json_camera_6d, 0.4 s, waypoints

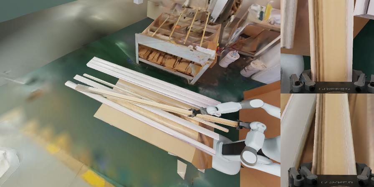R 659 277 1278, -56 28 78, 26 -84 48, 79. L 1230 402 1203, 17 23 96, 26 -95 18, 74. Camera 1304, 1 -50 -86
{"right": {"position": [0.659, 0.277, 1.278], "rotation": [-0.788, -0.473, -0.394, 0.261, -0.836, 0.482], "gripper": 0.079}, "left": {"position": [1.230, 0.402, 1.203], "rotation": [-0.950, -0.220, 0.222, 0.261, -0.949, 0.176], "gripper": 0.074}}

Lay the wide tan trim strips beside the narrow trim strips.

{"right": {"position": [0.649, 0.266, 1.267], "rotation": [-0.772, -0.485, -0.410, 0.262, -0.832, 0.490], "gripper": 0.038}, "left": {"position": [1.219, 0.409, 1.208], "rotation": [-0.956, -0.211, 0.203, 0.251, -0.947, 0.199], "gripper": 0.033}}
